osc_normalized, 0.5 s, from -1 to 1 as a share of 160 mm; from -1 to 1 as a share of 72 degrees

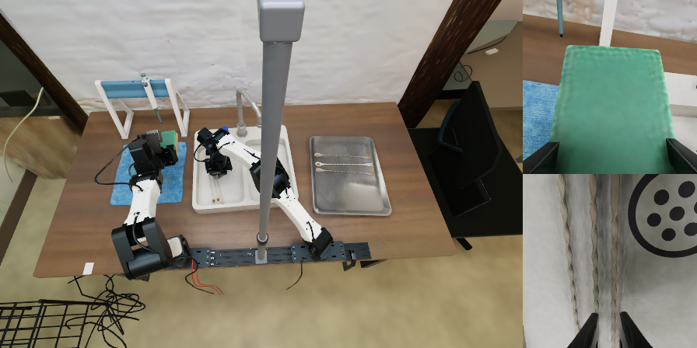R 334 137 38, -12 21 -97, 21 -95 -23, 15. L 374 303 203, 86 -5 -50, 4 -98 18, 57. Camera -183 -19 999, 48 -3 -88, -5 -100 1

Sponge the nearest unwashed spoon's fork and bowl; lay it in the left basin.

[-0.339, -0.670, 0.231, -0.068, -0.044, -0.348, 0.68, 0.000, 0.000, 0.000, 0.000, 0.000, 0.000, 0.66]
